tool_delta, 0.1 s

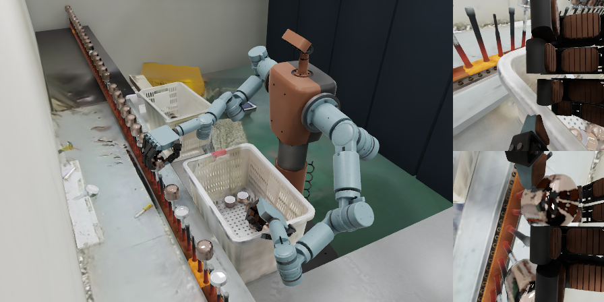R -275 897 1209, -3 100 -4, 96 4 26, 37, tips -66 -75 104, -80 -125 116, -58 -138 114, -14 -82 63, 5 -92 54. L 116 979 916, -58 80 -17, -31 -2 95, 5, tips -72 83 100, -71 112 107, -37 87 75, -12 82 61, 8 92 53. Camera 1264, 0 56 83, 100 0 0

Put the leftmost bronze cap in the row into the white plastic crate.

R490512473502495498463t500501501i500500500m500500500r500500499 L500500500500500500495t500499501i500500500m500500500l500500500
